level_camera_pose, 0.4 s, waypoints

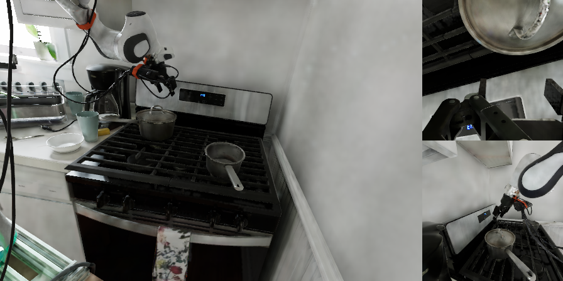R -186 220 978, 23 85 48, -88 -3 48, 70. Camera 473, 5 41 91, 99 -12 0
R454555494523585548412497548070

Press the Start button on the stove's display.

R486564513515572568403499523070
